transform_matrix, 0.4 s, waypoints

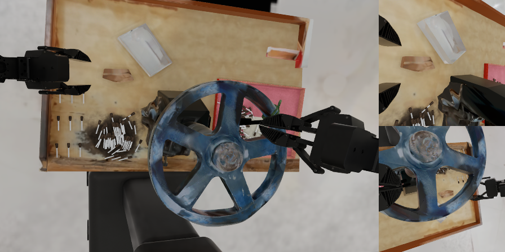R 397 -85 432, 8 42 -91, 98 -21 -1, 0. L 486 227 89, 0 -71 -71, -100 0 -1, 55. Camera 460 204 905, -12 -29 -95, 3 -96 29
right matrix: 0.189 0.979 0.081 0.397 0.885 -0.205 0.418 -0.085 0.425 -0.007 -0.905 0.432; gripper: 0.000
left matrix: -0.006 -1.000 0.003 0.486 -0.705 0.002 -0.709 0.227 0.709 -0.006 -0.705 0.089; gripper: 0.055

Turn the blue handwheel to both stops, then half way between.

right matrix: 0.188 0.979 0.081 0.399 0.886 -0.204 0.416 -0.078 0.423 -0.006 -0.906 0.417
left matrix: -0.006 -1.000 0.002 0.486 -0.705 0.003 -0.709 0.227 0.709 -0.005 -0.705 0.089
